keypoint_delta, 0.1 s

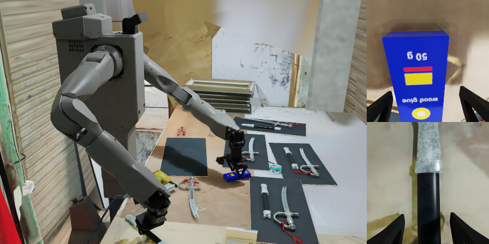R -149 892 1198, -31 87 39, 78 0 63, 51. L 274 883 1657, 6 100 2, -31 0 95, 77. Camera 914, 0 34 94, 100 0 0

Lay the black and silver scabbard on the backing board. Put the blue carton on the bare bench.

R498506503531499526470499476 L499504497513500462489500538
